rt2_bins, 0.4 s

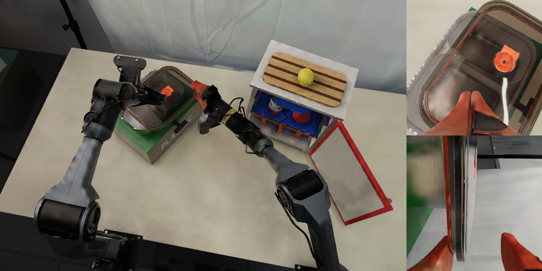R 497 144 192, 56 83 1, -1 -1 100, 44. L 407 283 271, 56 1 -83, 1 -100 -1, 0. Camera -19 33 970, 42 7 -90, 17 -99 0

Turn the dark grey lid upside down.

0 123 119 126 128 128 128 142 128 128 128 128 128 128 255
